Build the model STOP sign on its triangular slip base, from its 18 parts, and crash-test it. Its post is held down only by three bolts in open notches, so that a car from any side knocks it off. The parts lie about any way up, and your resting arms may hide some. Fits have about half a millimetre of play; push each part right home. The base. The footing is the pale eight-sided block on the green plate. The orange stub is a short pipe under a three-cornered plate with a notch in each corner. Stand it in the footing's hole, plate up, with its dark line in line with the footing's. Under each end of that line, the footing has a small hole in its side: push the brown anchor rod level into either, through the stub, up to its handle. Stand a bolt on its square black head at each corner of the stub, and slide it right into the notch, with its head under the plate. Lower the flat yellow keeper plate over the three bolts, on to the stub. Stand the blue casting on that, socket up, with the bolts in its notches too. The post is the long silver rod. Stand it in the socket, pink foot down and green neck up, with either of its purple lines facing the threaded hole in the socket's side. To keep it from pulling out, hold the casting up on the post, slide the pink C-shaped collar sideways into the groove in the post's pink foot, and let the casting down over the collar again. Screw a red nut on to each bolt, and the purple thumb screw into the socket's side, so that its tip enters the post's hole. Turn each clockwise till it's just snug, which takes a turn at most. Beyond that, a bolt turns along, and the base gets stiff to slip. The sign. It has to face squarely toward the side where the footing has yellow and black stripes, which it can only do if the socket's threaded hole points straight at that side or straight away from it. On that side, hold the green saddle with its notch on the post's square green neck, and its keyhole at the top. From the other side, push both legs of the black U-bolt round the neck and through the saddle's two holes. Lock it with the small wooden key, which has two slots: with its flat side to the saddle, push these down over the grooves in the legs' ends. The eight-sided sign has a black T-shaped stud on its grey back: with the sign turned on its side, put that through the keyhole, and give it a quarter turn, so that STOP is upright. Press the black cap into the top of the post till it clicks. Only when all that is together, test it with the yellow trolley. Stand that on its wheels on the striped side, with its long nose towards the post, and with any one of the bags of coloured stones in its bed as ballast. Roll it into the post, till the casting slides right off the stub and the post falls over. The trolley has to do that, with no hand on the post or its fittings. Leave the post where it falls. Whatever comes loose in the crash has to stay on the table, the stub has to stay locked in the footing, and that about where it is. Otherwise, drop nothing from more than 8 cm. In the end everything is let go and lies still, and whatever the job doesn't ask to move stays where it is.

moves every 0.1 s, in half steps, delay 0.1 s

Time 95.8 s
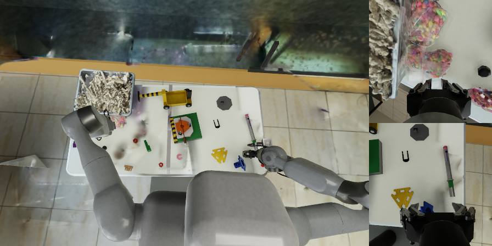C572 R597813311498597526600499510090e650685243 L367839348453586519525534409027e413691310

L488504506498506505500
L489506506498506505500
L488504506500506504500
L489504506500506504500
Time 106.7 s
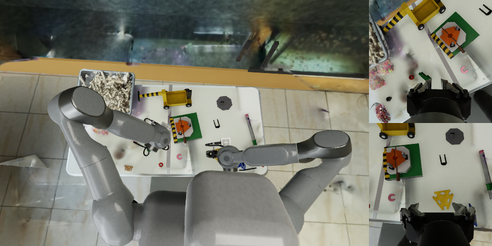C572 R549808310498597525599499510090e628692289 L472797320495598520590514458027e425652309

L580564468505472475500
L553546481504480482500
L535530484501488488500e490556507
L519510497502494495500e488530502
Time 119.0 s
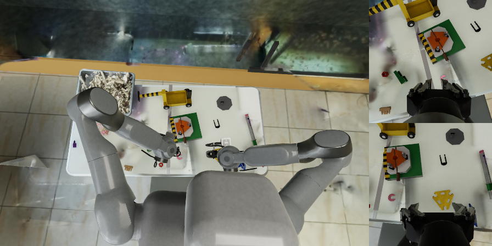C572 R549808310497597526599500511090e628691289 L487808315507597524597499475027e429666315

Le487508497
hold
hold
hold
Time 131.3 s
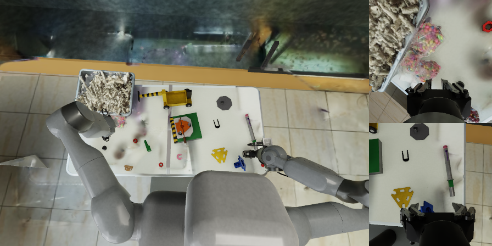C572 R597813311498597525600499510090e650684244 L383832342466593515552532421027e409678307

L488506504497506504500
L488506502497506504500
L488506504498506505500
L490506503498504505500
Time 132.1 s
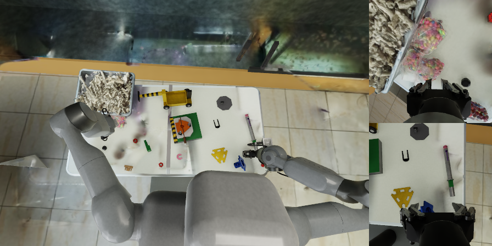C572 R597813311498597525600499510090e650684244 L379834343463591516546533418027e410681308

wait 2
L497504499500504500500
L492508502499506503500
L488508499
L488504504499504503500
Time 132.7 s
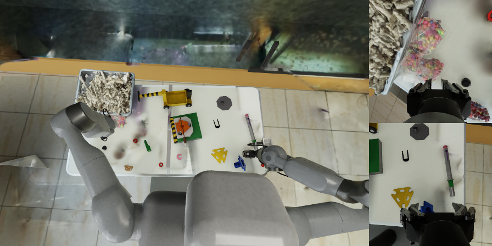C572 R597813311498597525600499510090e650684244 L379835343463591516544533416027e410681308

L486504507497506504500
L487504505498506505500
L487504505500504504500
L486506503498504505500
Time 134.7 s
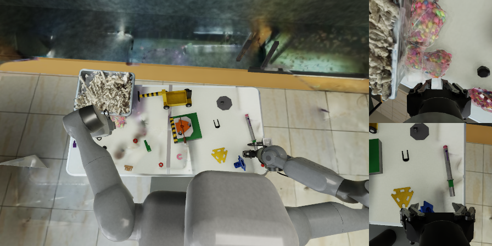C572 R597813311498597525600499510090e650684244 L367839348453586519525533409027e414691311

L488506504499504503500
L488506506499504503500
L487506505499504503500
L488504506498506505500
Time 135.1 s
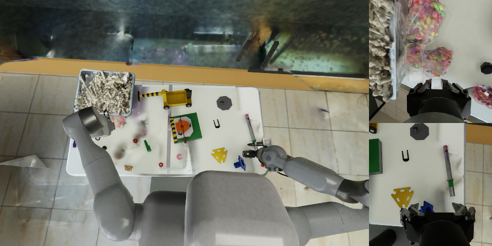C572 R597813311498597525600499510090e650684244 L365840348452585520521533408027e414693310

L488504506498506505500
L489504506500506504500
L487506505500504504500
L487506505497504504500
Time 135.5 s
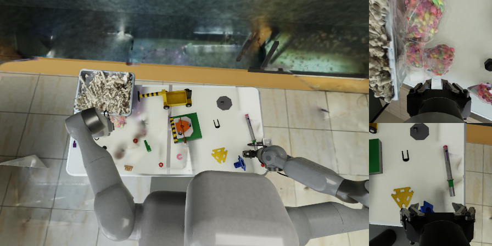C572 R597813311498597525600499510090e650684244 L363841349450584521517533407027e415695310

L488504506497506504500
L486504507500506504500
L487506505498506505500
L489506506498506505500
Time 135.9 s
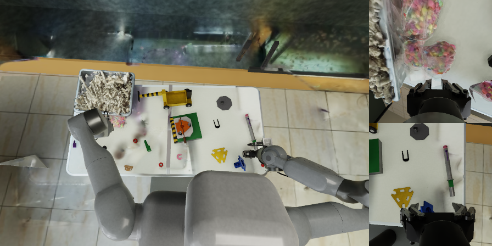C572 R597813311498597525600499510090e650684244 L360842350448583522513533406027e415697310

L488504508500506504500e493512495
L488504506500506504500e489512492
L487504505499504503500
L489506506497504504500
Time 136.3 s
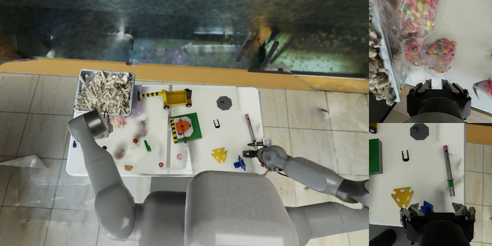C572 R597813311498597525600499510090e650684244 L358843351447581523508532406027e415700310

L488504506498504505500
L489506506500506504500
L487504505500506504500
L487504505497504504500
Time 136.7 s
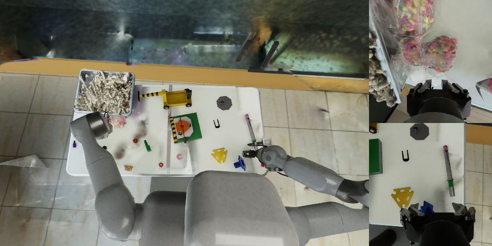C572 R597813311498597525600499510090e650684244 L356844352445580524504532405027e416702309

L488504506497504504500
L489504510500506504500
L488506506498506505500
L488506506498506505500e494514492
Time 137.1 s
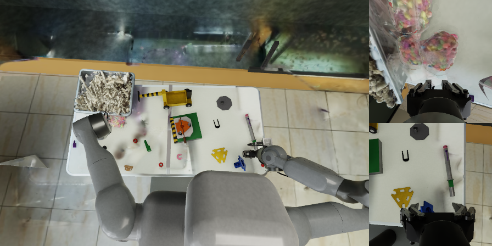C572 R597813311498597525600499510090e650684244 L353845353444579525501531405027e416704309

L488504508500506504500e491512491
L488506502499504503500
L488506504499504503500
L488504506500504504500
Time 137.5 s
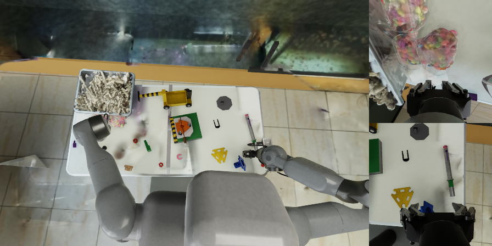C572 R597813311498597525600499510090e650684244 L351846353443578526497530405027e416707308

L488504508498506505500
L488504508498506505500
L488504506497506504500
L489506506497506504500
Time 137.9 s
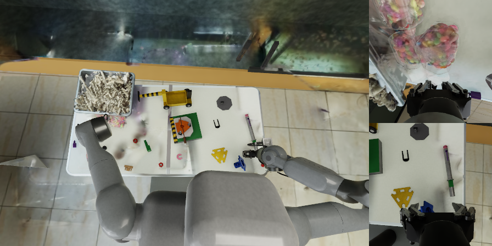C572 R597813311498597525600499510090e650684244 L349847355441576527493529404027e416710307

L488504506500506504500
L489506506500506504500
L488506506498506505500
L490504507497506504500
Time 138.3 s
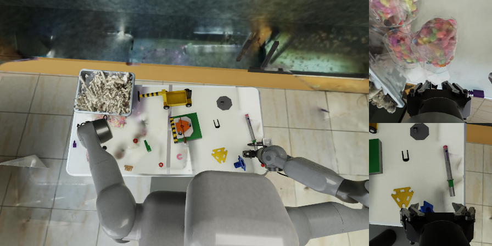C572 R597813311498597525600499510090e650684244 L346848355440575529488528405027e417712307

L490504507499506503500e493512490
L488504506500504504500e492514488
L486506503500502504500
L489506506
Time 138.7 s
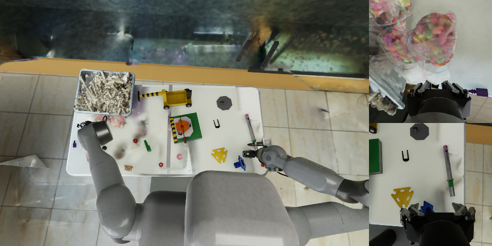C572 R597813311498597525600499510090e650684244 L344849356439573530484526405027e416715305

L492508506498504501500
L495508507
L495506507
L496504505
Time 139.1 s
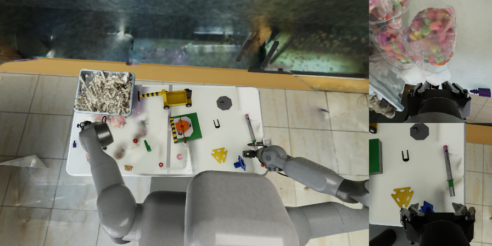C572 R597813311498597525600499510090e650684244 L342850357439573531483526405027e416718304

L497506504
L499506503
L500506504
L501508502
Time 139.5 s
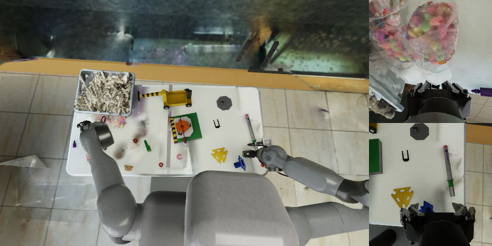C572 R597813311498597525600499510090e650684244 L341851358439573531482526405027e416720303

L500500500
L500500500
hold
hold
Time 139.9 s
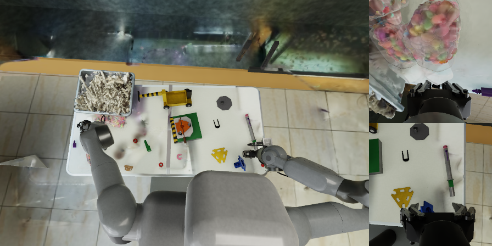C572 R597813311498597525600499510090e650684244 L341851358439573531482526405027e416720303

hold
L497502499
L497502499501500502473
L499502498501500502473
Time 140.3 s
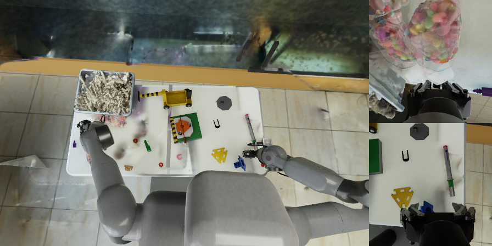C572 R597813311498597525600499510090e650684244 L340851358439573531482526405022e416720303

L503502501500500500483
L504500503500500500489
L504500503500500500489
L502500504500500500489
hold
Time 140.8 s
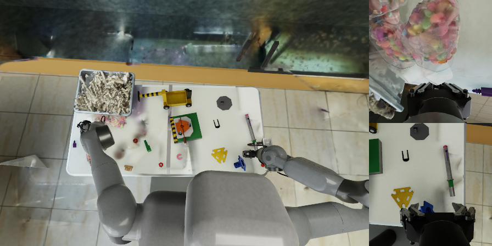C572 R597813311498597525600499510090e650684244 L340851358438572531482526405012e417721303

hold
hold
hold
R443510511506474503500 L502468499502500499490
R386522523513448507500 L506436499503498496490
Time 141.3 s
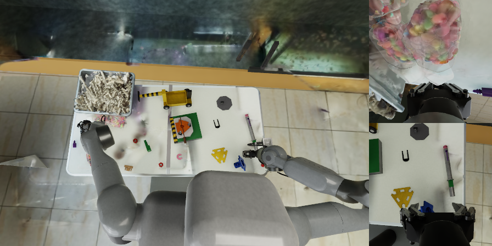C572 R595814312497596526599499513090e649685246 L341850358439573531482526405012e416718303

R354532519513434507500 L534424500507490478490
R353536515512432505500 L567432499510486463490
R368534514512440505500 L592436500515482454490
R381530514509446504500 L606438501516480449490e431382462
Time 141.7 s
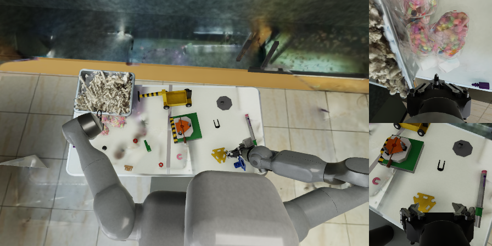C572 R568818319480593532585500553090e643686265 L349836359450580532494534406012e409697306

R420522507505464502500 L620450501517482451490e439406455
R447514507504478503500 L628458504516482456490
R474508502501488502500 L642470505511486460490
R492504502 L642472510513488464490
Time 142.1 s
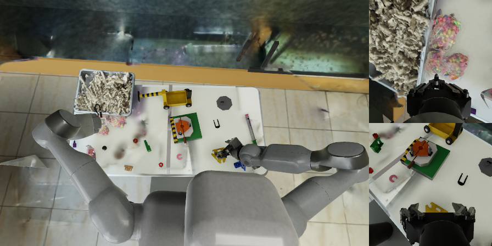C572 R554822321471591530571500571090e637688277 L372827360473589536519542411012e398679299

L643478507512488467490
L641480504510488468490
L641478508512490467490
L641478506512490467490
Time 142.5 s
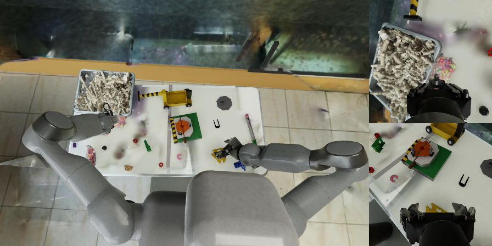C572 R553822321470591529570500572090e636689278 L400822361490590542536543417012e395675295

L641482506510488468490
L643486507510488468490
L641490504510490468490
L640492502510490468490
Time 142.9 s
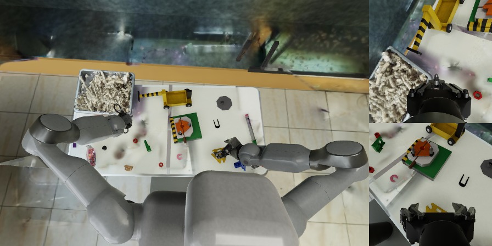C572 R553822321470591529570500572090e636689278 L428819363507587549553539424012e394677294

L641492504510488468490
L644492504509488466490
L639498503510488463490
L634504503514486461490
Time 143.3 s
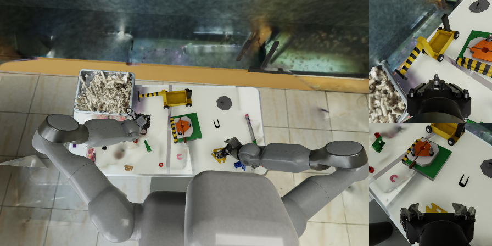C572 R553822321470591529570500572090e636689278 L456817365522579557568530433012e396685297

L622522500514484457490
L613534500515482451490
L589546503516480453490
L584550502515482454490
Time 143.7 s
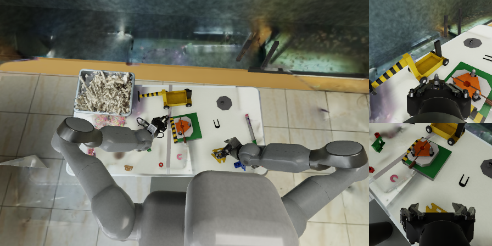C572 R553822321470591529570500572090e636689278 L481820365538561569582512444012e402701300

L548552502509488473490
L515552503503494489490
L498534510
L498522505e501528484
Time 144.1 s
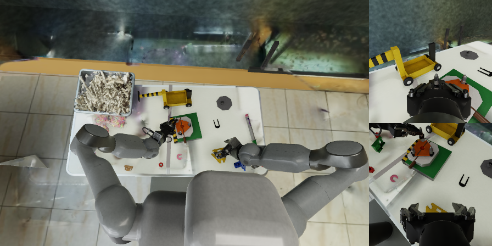C572 R553822321470591529570500572090e636689278 L490830365543551575587499451012e409717300

L498506505e493516486
L495502503
L497500504
hold
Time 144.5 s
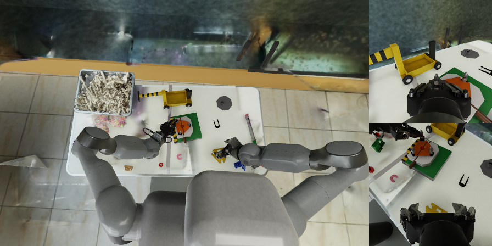C572 R553822321470591529570500572090e636689278 L490832365543550575587499451012e409720298

hold
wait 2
L499504503
L499508503
L499512503497500499490
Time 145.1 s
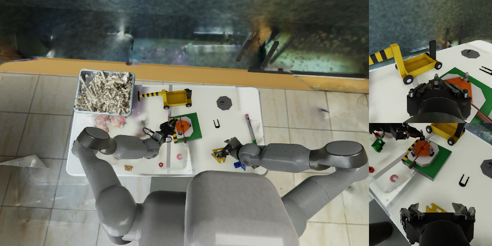C572 R553822321470591529570500572090e636689278 L490833366543550575587500451012e409721298

L499512503
L497508504
L500508500e496512488
L502504499e494512489
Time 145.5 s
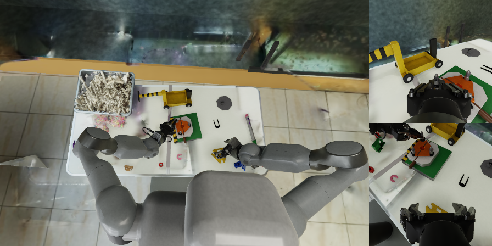C572 R553822321470591529570500572090e636689278 L490835366543551574587499451012e410722298

hold
L502500499
L506500495
L507500492
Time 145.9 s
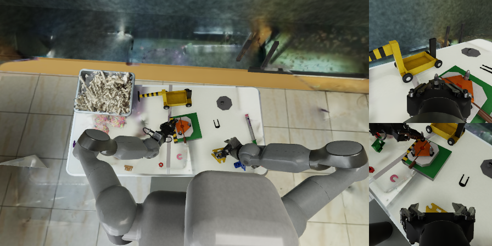C572 R553822321470591529570500572090e636689278 L490835366543551575587499451012e409723297

L511500490
L510502488
L511502490
L511502487e495510491
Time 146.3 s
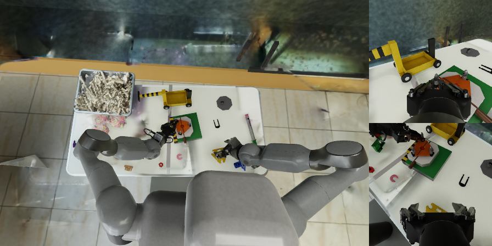C572 R553822321470591529570500572090e636689278 L491835365543551575587499451012e410723296

L513500486e494510489
L507500492
L503500496
hold
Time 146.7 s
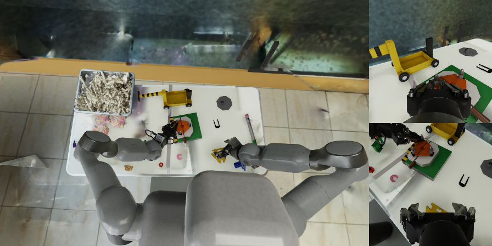C572 R553822321470591529570500572090e636688278 L493835364543551575587499451012e409725295

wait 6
R506516503501478497484 L502500499498500501514
R513532507500454496484 L502500499498500501512
R526540516501448493473 L486484473498500501510
R528540519502448495481 L465468455
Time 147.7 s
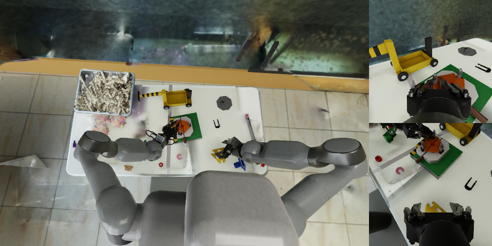C572 R553826321466591522553499585075e634687281 L493834362543551574587499451022e408723295

R524540517500446496473 L437468438489508510500
R527540518501446493481 L425472437481518516500
R524540519501446493473 L398468442475524522500
R522542516501446493482 L385470434469528527500
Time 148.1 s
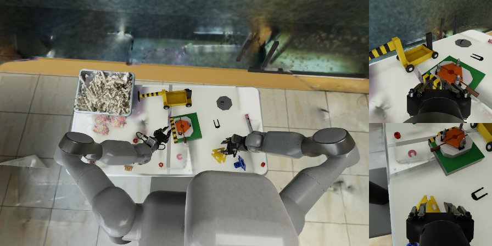C572 R557834323462592508516498599045e627686290 L480829350544562565582501443023e396711289

R519544515501448493476 L375470436468530530500
R516546510499452494484 L379468436468530530500
R505544506500470496488 L387472446473526525500
R494546501499488498495 L400474455476522524500
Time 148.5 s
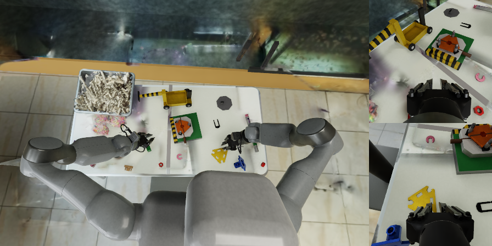C572 R559842326465594495482498598019e617689298 L456825335541583537567501425023e382692279

R490534494 L428484470484514517500
R492522497 L457486486491508509500
R494508501 L479496490496504505500
R494502501 L489498501
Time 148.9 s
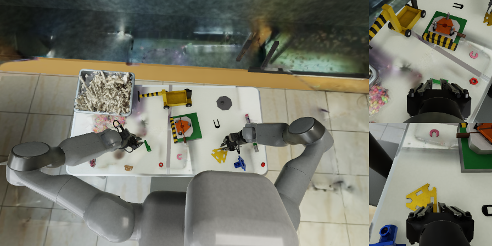C572 R559848325466594493478499598017e613694301 L444822328535591524558498419023e379685273

R496498502 L495500503
R496498502 L495498503
R496498502 L495498503
L496500502
hold
